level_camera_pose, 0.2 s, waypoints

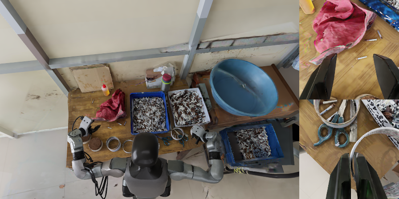R 306 1078 329, -40 86 31, 55 -5 83, 4. L -305 1023 387, 48 57 66, 81 -1 -58, 47. Camera 1166, 2 88 48, 100 -2 0
R576770332460586531555495583004 L424756347548557566581499442047

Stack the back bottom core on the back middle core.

R568766333451582530547496588000
